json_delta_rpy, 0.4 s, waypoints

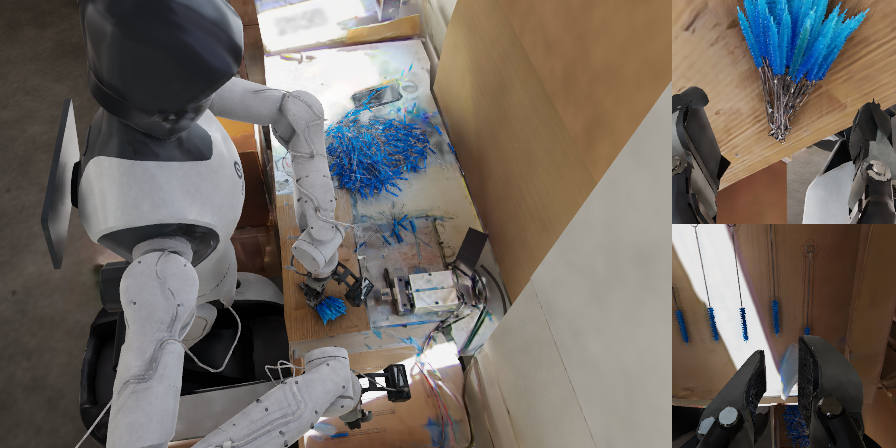R 315 -386 117, 26 0 -97, 1 -100 0, 19. L 272 -80 61, 0 0 -100, -65 -76 0, 81. Camera 239 -619 1202, 7 54 -84, 99 -13 0

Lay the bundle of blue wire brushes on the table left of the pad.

{"right": {"position": {"x": 0.0, "y": -0.2, "z": -0.1}}, "left": {"position": {"x": -5.6, "y": -2.2, "z": -43.6}, "rotation": {"roll": 0.1, "pitch": 0.4, "yaw": -0.7}}}
